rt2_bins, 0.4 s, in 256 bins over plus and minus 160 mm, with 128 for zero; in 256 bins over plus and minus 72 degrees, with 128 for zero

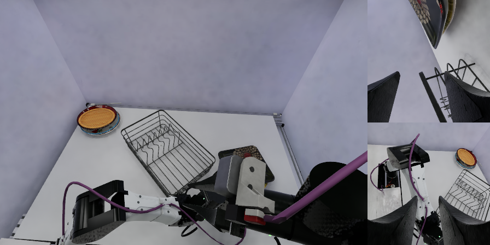R 61 -71 468, 24 96 -16, 95 -21 23, 30. L 290 -186 111, 72 -58 -37, -14 41 -90, 65. Camera -71 -63 800, 68 3 -74, 6 -100 1

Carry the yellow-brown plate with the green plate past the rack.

0 128 128 128 128 128 128 173 128 128 128 128 128 128 73
